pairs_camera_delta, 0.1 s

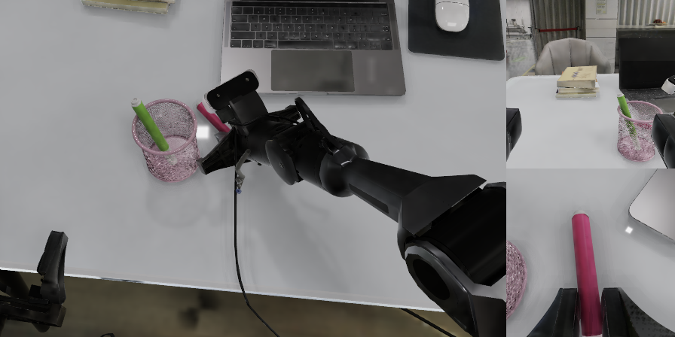R -32 -51 828, -40 -14 90, 82 -49 29, 13. L -254 69 565, 16 -89 42, 99 17 -2, 89. Camera 733, 0 -45 -89

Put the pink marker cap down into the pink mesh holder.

R: position x=+17 y=+5 z=-23 rotation rx=+0.9 ry=+0.0 rz=+1.0 grip=-7
